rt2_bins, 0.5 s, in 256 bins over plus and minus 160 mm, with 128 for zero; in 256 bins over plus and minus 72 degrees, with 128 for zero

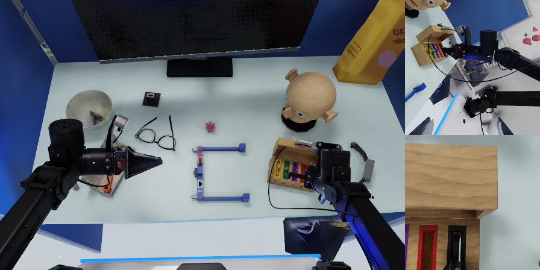R 281 -332 57, 49 -12 -87, -23 -97 0, 7. L 249 91 262, 8 -98 -17, -47 -19 86, 54. Camera -4 -5 864, 46 -1 -89, -2 -100 0

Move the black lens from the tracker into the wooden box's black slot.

0 128 128 128 128 128 128 205 128 128 128 128 128 128 99
